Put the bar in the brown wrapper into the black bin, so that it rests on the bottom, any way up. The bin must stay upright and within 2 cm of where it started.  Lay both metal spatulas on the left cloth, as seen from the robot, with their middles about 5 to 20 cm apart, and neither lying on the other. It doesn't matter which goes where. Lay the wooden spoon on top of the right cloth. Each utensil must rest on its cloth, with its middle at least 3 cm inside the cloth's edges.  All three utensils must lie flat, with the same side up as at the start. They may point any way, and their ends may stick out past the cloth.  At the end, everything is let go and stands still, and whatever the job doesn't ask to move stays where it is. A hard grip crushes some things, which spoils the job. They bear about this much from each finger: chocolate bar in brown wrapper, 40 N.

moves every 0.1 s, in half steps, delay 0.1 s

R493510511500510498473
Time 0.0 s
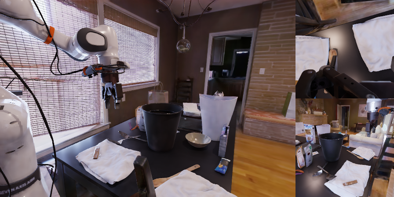C512 R461549402508598482435519574089e367464335

R487520520500518498473
R475534538499534494476
R467546551499544494486
R464554560499552492495
R466558561501554490500
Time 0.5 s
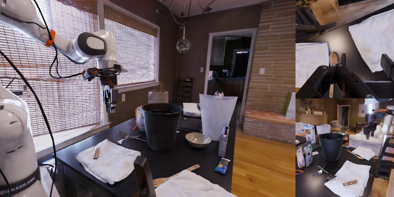C512 R458553406507598480447521582061e368464338

R468558561501556490500
R468558559501556490500
R468556559501556490500
R468556559501558490500
R468556561499558490500
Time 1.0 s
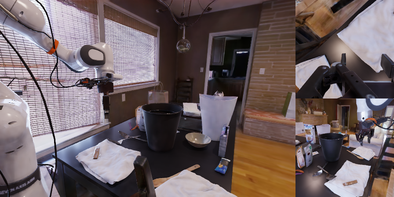C512 R450564417506597476478525594061e371461345

R468556561498558488500
R469554565498556488500
R469552567500556488500
R470552571501556490500
R468552571501556490500
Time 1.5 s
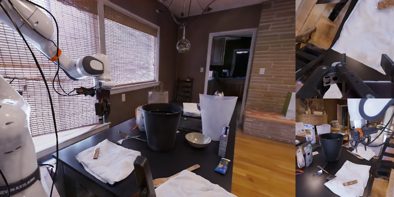C512 R443574426506596472513527596061e376459354

R468552573499558490500
R468552573499558490500
R468552573499556490500
R472554573498556488500
R474554572496554486500
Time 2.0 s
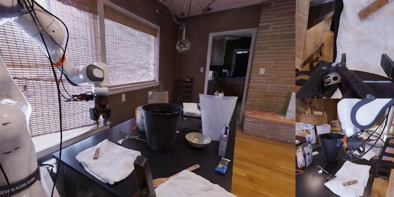C512 R435584436504595470546525585061e386459364

R474556572496554486500
R472556575496554486500
R472558575498554486500
R470562575498554486500
R468566573496554484500
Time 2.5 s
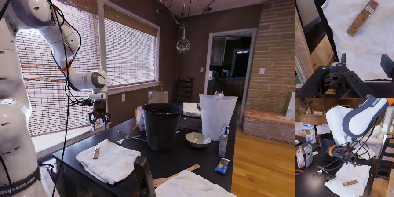C512 R429593446502594466574521564061e399461375

R466572570496554484500
R465574566496550486500
R475562552497538490500
R487558536499528492500
R495550523499520494500
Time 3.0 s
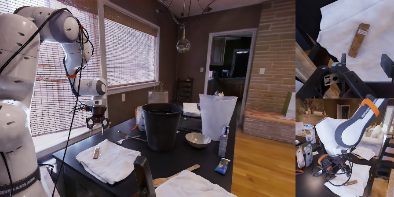C512 R423605455500593463591516540061e413467387

R500546516499514494500e507520537
R502538512501510496500e497516533
R502532512501508496500
R498522512501506496500
R497520510502506498500
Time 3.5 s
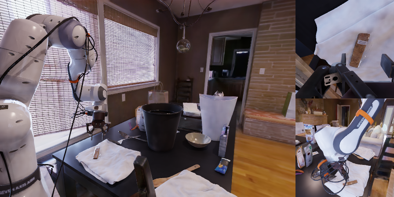C512 R422613455499592462593514533061e415471393

R499518510502506498500
R501520510502506498500e485506520
R501520510501506496500e479504521
R499514510
R493506511
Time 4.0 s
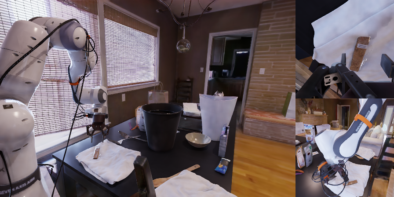C512 R422617455500592461594513530061e415472395

R496500513
R497498510
R499498510
R499498510
R499498510
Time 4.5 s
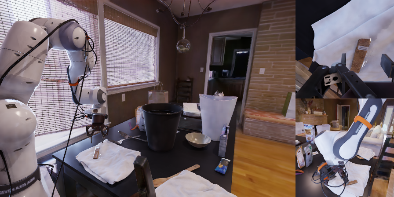C512 R422618455500592461595512530061e413472396

R499498506
R499498504
hold
hold
hold
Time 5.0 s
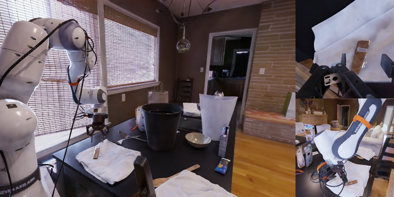C512 R421617457500593462595512529061e413472397

hold
R501504496
R501510492
R501512492
R500516488
R500520486e485500508
R500520486e481500509
R498520484
R495520482
R498518484
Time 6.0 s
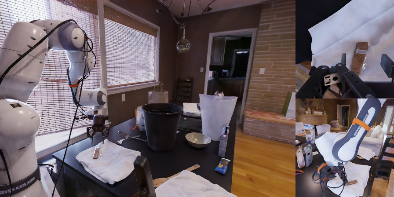C512 R422620456500592462596511527061e411473398

R499518482
R501520482e485500506
R500518484e481500507
R498520484501494504500
R496520484501494504500
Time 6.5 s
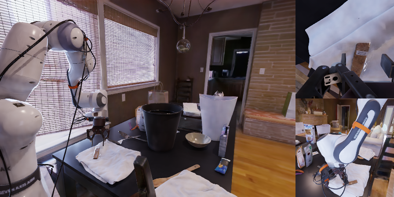C512 R423623454500593462596511527061e410473399

R498518484501494504500
R500522484
R498522486e484504512
R498522488e480504513
R495520491
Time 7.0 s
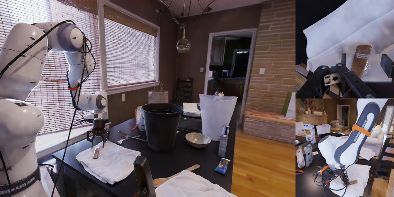C512 R423625453500593462596511527061e409474401

R495518491
R497518490
R499518490
R499518490e486506512
R499518490e482506513
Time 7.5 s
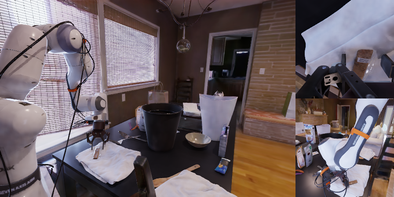C512 R422628453500593463595511528061e407475403

R497518490
R495518491
R497518490
R499520490
R499520492e484508514
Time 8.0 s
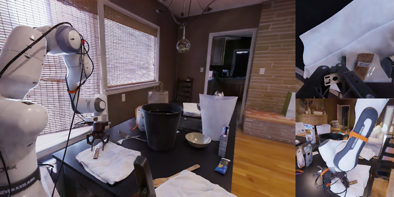C512 R422630453500593463595511528061e404476405

R499520492e480508515
R497520492
R497522492
R497520492
R497518492
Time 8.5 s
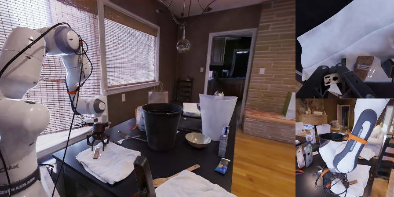C512 R422631453500593463595511528061e402476407

R497518492
R497518492
R500500500500500500500
hold
hold
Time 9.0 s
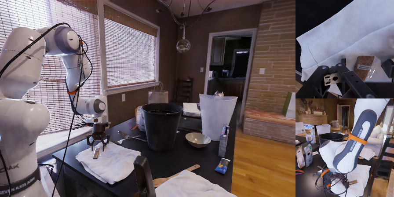C512 R422632453500593463595511528061e402477407

hold
hold
R500498500500500500460
R500494500500500500460
R500492498500500500460
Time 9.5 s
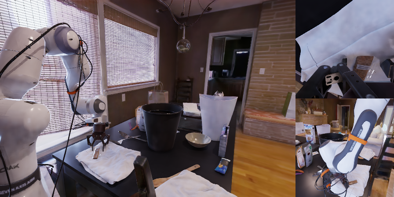C512 R423631453500593463595511528054e402477407

R495492495498498500460
R491492491498498502460e481494497
R491492491498498502470e479494497
R492472499498496502470
R493454509499494504470
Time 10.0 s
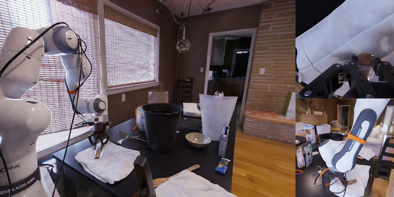C512 R423631454500593464596510527030e400476406

R501412520501490506490
R510372529503488508490
R528344528505484509490
R542330524506480511490
R558332512508476513490
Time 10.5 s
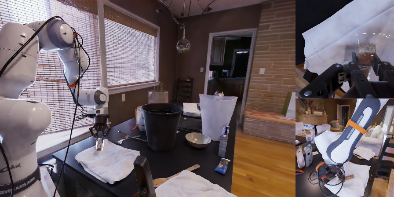C512 R425617461500594467594512533030e399472400

R573340504508474513490
R585348498508472513490
R590354493508472513490
R592356495510470511490
R590358495510470511490
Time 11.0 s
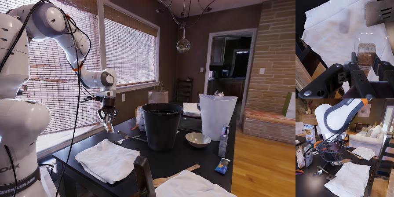C512 R438590466496597475586516548030e402464386

R588358495509470509490
R586358496509470509490
R587360498509470509490
R587360498508470511490
R587362500510470511490
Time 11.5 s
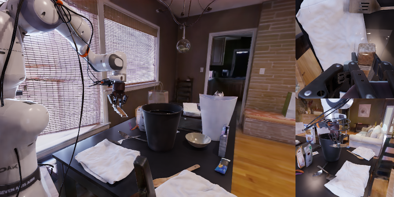C512 R455565468496598483576514564029e404462378

R589364503510470511490
R600378508512468510490
R611392514512466510490
R614430520510468511490
R613462526507470509490
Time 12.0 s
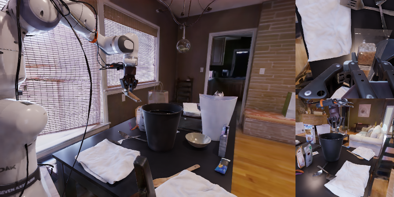C512 R472542470493600493561510579029e407462378

R607488529505472507490
R578500523501480506490
R576510521501480506490
R576516523503480506490
R586520524505478505490
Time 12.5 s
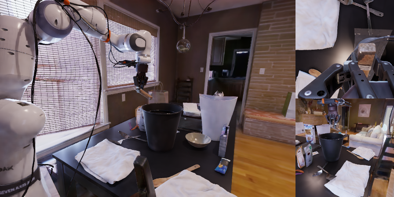C512 R488540475491600499548506587029e413467387

R573516514503484506490
R575520516503484504490
R578524519505484505490
R580526521505482505490
R569522516503484506490
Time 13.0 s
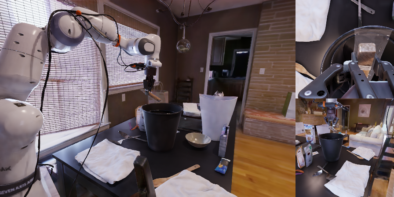C512 R501544480489599503539501592029e421474395

R564522513503486504490
R554518512503488504490
R548514511503488504490
R542510508503490504490
R537506503501492506490
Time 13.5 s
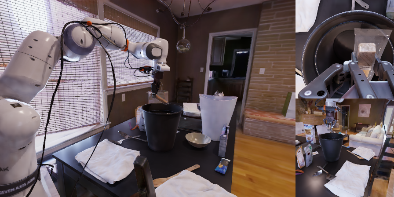C512 R511549484489599506531497595029e428481400

R530504500501492506490
R526504498501494504490
R524504499501494504490
R522504497499494504490
R522504497499494504490
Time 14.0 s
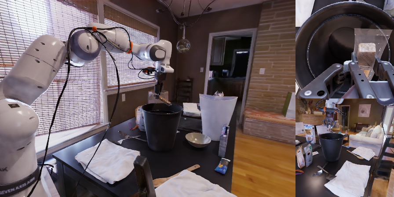C512 R516551486488599508527496596029e432486402

R518502495
R513500492
R509498491
R506496487
R504494487
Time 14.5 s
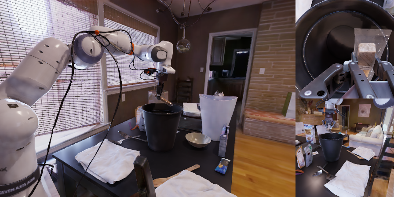C512 R518552487488599508525495597029e434489404

R504494485
R504496487
R505498491
R502500498
R500502500
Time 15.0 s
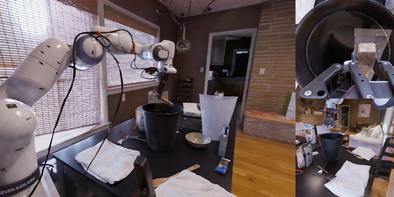C512 R519551485486599507525496597029e436489403

hold
hold
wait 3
R501526496498502502490
R503554492497502505490
R503582490493502507490
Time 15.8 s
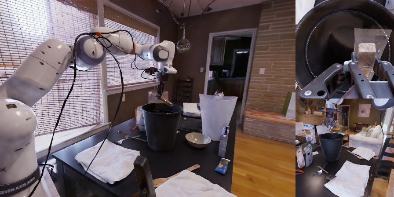C512 R519552485486599507525497597029e437490404

R504602487493500507490
R504608487493500507490
R505580493
R505576495499500504490
R505576495
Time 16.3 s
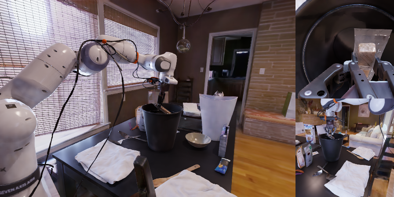C512 R519569483481598501525504597029e439496406

R505588495501500504490
R503570495
R504576497500502502490
R502582500
R502592500502502502490
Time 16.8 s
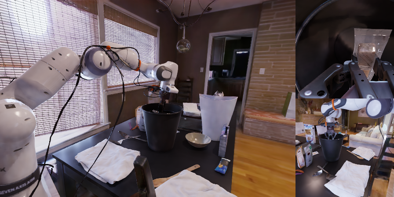C512 R520582482479598498525507597029e441500408

R500572500
R500576500
R500580500504500501490
R500584502
R498572502
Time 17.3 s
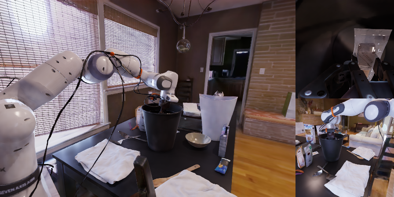C512 R520597481478597496525509596029e443505410

R500566502
R501556504
R499548504
R499542504
R498536502
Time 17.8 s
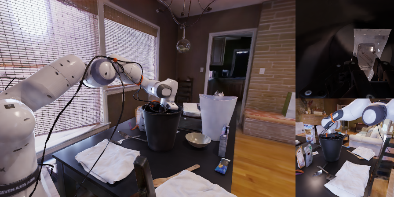C512 R520608481477597496524510596028e444510411

R498530502
R498526502
R498524502
R498524502
R498526502
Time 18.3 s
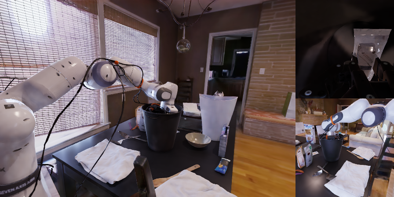C512 R520613481477597496524510597028e445512412

R498520502
R498514502
R499508504
R499504504
R498504502
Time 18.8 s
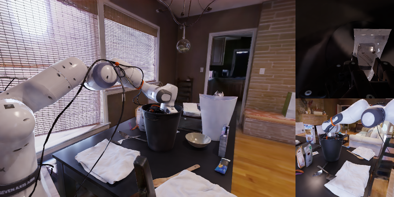C512 R520615481477597497525509597028e445513412

R496502499
R495498497
R495494497
R496492499
R496490499
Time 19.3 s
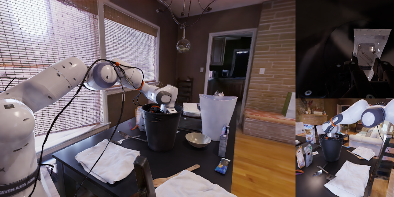C512 R520617481477597499525507597028e445512412

R496494499
hold
hold
hold
hold
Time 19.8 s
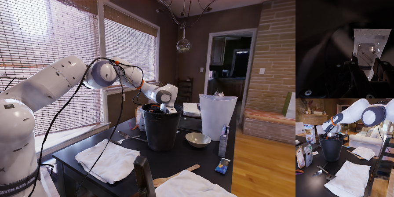C512 R519616481477597499525507597028e445511411

hold
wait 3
R502500502498500500516
R502498502498500500516
R502498502498500500516
R502496502498500500509
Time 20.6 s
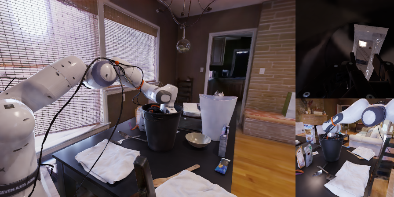C512 R519616481477597499525507597039e445511411

R502496502
R502496502
R502496502
R502496502
hold
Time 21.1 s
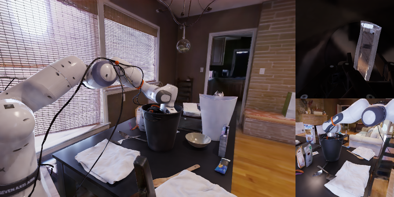C512 R520616481477597499525507597044e445511411

hold
hold
R502504498
R502506498
R504506497
